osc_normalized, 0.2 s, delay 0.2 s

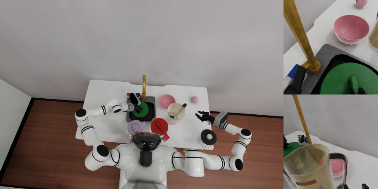R 343 -400 239, 57 60 -56, 66 -74 -12, 28. L 392 56 162, 28 -44 -85, -85 -53 0, 12. Camera -23 16 1345, 42 2 -91, 5 -100 0

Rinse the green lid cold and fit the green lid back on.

[0.000, 0.000, 0.000, 0.000, 0.000, 0.000, 0.05, -0.001, -0.039, 0.009, 0.008, -0.013, -0.026, 1.00]
